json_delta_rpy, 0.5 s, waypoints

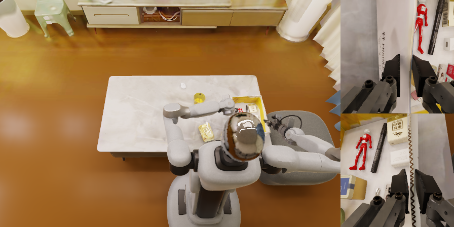R 414 -435 143, 67 21 -71, 1 -96 -27, 12. L 464 -211 146, 24 -41 -88, 1 -91 42, 16. Camera -263 254 1584, 45 0 -89, 0 -100 0

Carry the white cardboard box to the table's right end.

{"right": {"position": {"x": -1.6, "y": -6.0, "z": -30.0}, "rotation": {"roll": -0.2, "pitch": 0.4, "yaw": 0.0}, "grip": 0.00}, "left": {"position": {"x": 2.4, "y": -5.7, "z": -28.5}, "rotation": {"roll": 0.1, "pitch": 0.0, "yaw": 0.1}, "grip": 0.00}}
